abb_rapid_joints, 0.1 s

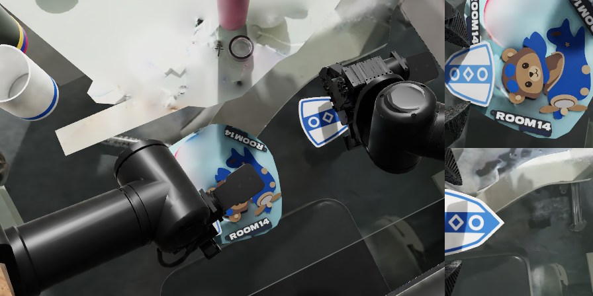R joints -9 -35 49 -97 -139 -48 -62, 303 -238 4, 0 0 -100, -99 12 0, 95. L joints -61 26 -112 -101 72 63 21, 232 95 20, 1 0 -100, -99 -16 -1, 74. Camera 201 54 981, 14 -7 -99, -44 -90 0
T_ROB_R: MoveAbsJ [-9.2,-35.3,48.8,-96.6,-139.2,-48.4,-62.4], vmax, fine, tool0;
T_ROB_R: g_MoveTo 94.6;
T_ROB_L: MoveAbsJ [-61.3,25.8,-111.6,-100.7,72.0,63.0,21.0], vmax, fine, tool0;
T_ROB_L: g_MoveTo 74.1;

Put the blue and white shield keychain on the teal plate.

T_ROB_R: MoveAbsJ [-9.5,-34.1,49.1,-94.5,-139.0,-48.5,-61.6], vmax, fine, tool0;
T_ROB_L: MoveAbsJ [-60.8,25.6,-111.9,-99.6,71.6,62.3,20.2], vmax, fine, tool0;
T_ROB_L: g_MoveTo 67.3;
